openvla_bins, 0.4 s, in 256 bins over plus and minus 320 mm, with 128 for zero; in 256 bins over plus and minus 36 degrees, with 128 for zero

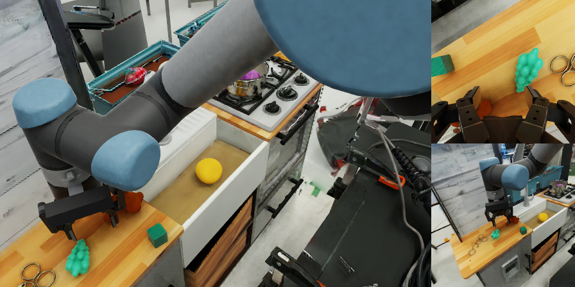R -222 150 693, 0 71 70, -91 28 -29, 62. Camera 660, 0 -71 -70

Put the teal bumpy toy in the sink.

121 134 121 129 132 130 185
